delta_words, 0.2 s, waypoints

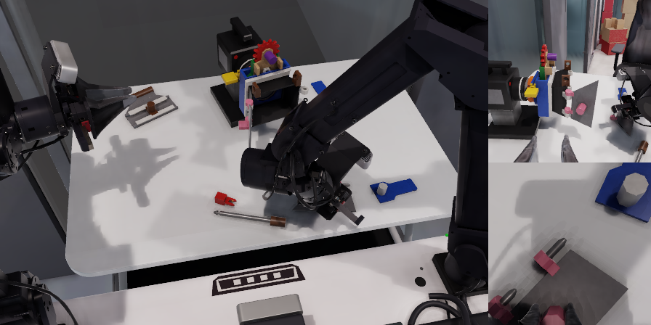R 147 680 505, 37 83 41, 67 6 -74, 15. L -182 480 543, 89 6 45, 46 -1 -89, 19. Camera 698, 0 76 65, 100 0 0

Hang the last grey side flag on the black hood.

R near 1 ccw 1 close 12 L left 1 near 1 ccw 1
